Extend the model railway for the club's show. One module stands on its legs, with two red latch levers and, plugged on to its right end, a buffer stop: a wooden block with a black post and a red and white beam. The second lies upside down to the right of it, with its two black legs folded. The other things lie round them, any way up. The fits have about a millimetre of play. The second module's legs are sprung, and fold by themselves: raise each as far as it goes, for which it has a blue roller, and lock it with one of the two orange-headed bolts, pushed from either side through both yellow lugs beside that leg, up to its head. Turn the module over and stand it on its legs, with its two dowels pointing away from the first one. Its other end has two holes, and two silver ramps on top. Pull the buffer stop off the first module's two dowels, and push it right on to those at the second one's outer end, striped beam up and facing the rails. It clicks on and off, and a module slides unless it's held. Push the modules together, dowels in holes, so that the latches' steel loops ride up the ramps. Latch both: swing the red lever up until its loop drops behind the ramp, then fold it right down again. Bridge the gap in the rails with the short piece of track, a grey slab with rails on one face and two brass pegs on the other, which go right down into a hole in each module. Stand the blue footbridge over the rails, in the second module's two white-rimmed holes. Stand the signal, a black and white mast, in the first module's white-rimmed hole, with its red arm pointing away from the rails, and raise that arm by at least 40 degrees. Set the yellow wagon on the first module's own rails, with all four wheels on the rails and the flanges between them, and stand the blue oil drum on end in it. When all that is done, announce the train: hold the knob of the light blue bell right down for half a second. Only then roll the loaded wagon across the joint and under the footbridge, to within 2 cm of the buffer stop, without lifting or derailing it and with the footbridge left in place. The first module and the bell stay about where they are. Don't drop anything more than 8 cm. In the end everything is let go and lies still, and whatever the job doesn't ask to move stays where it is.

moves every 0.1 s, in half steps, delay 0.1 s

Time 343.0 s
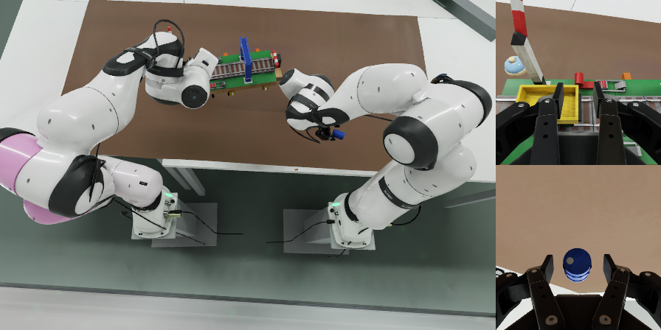C573 R597761359565571472539500592061e601630307 L458719416486557581599500517036e409630280

L502498504
hold
hold
hold
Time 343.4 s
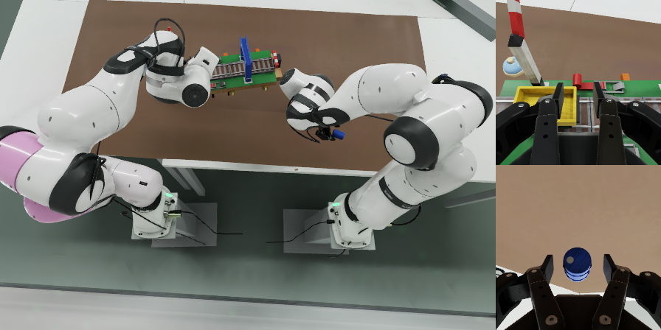C573 R597761359565571472539500592061e601630306 L459719417486557581599500517036e410630281

hold
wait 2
R500500500500498500460
R500500500500498500460
R500500500500498500460
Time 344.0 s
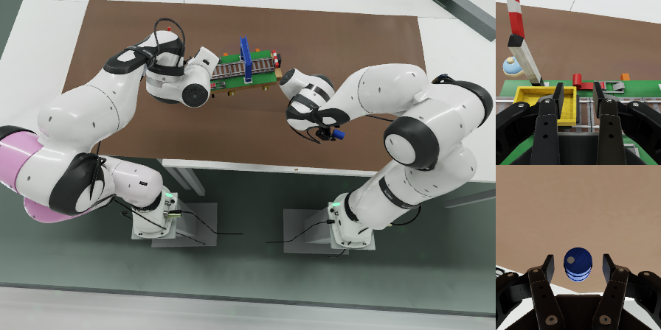C573 R597761359565571472539500592052e601630306 L459719417486557581599500517036e410630281

R500500502500500500460
R500500502500500500467
R500500502500500500467
R500500502500500500467
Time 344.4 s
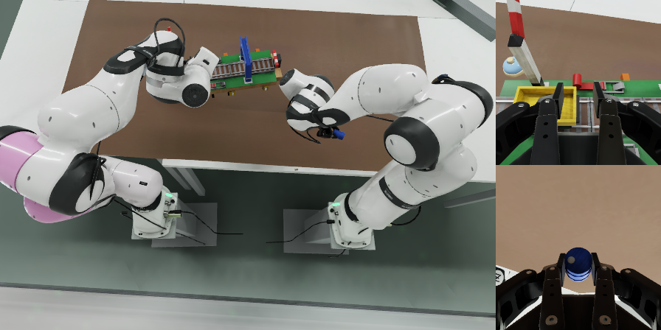C573 R597761359565571473539500592033e601630306 L459719417486557581599500517036e410630281

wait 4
R500478502 L498476498
R500456502 L496454500500498498500
R498422502 L486414505498490498500
R492396504 L478380507498482498500
R469376512499498510490 L465368512496468496494
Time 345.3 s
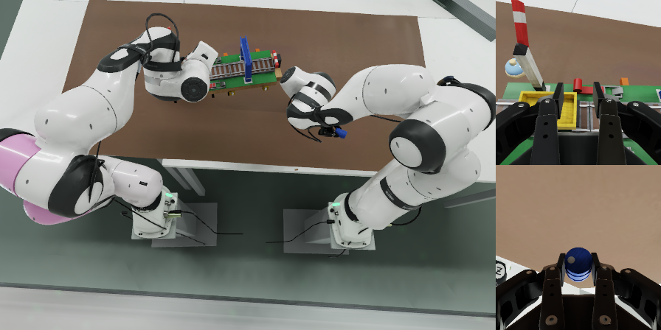C573 R598756359565570472540500592033e604629304 L458713419485559579598498520036e409630279

R447366519495496518490 L457374512494460496494
R431384524493494524490 L459406510490460495491
R417408521490496527490 L463438512488464495500
R411430517488498527490 L469460514486466495500
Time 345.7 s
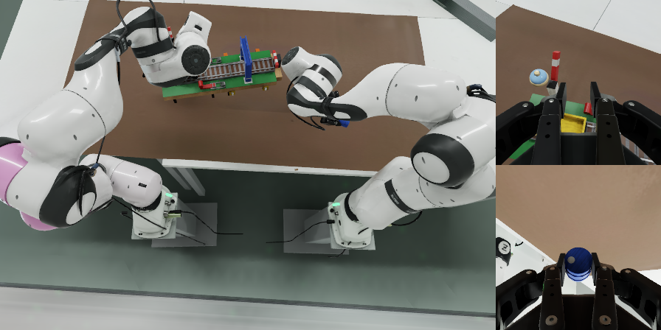C573 R593737363562575475537500593033e611627296 L450694422472560575592495539029e406631276

R428460508487500519490 L482484509488476497500
R422470510485498521490 L485492515486478495500
R413474513485498523490 L483496517484476493500
R401470520486498527490 L475492519483472491500
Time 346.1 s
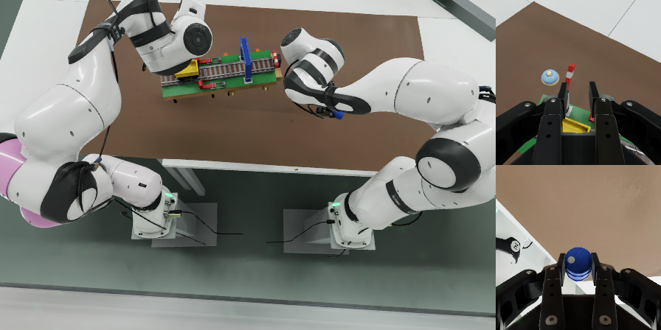C573 R585729366554581475535505593033e613627295 L446689423464563568586494551027e407631278

R417476517485498521490 L483494517486478493500
R411480521485498521490 L481496519486476493492
R403484524485496521490 L479500519485474491492
R389484528483496525490 L473500522483470489492
